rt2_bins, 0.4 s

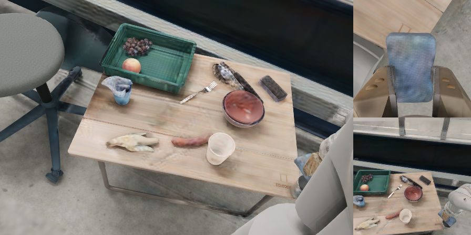R 349 -263 135, 0 -1 -100, 50 -86 1, 55. Camera -64 182 859, 57 -1 -82, 16 -98 12

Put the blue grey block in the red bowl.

0 141 139 137 130 124 128 231
